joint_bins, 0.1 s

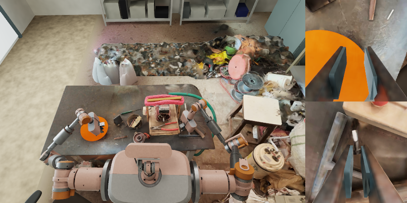R joints 146 -72 -133 -75 55 107 -77, 467 -229 50, -5 13 -99, 91 41 1, 8. L joints -110 -51 122 -122 -54 101 27, 416 393 122, 5 -20 -98, -97 -26 0, 20. Camera -164 -36 1345, 57 4 -82, 2 -100 -3

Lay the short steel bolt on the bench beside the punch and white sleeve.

128 130 130 123 130 132 131 15 128 128 128 128 128 128 128 65
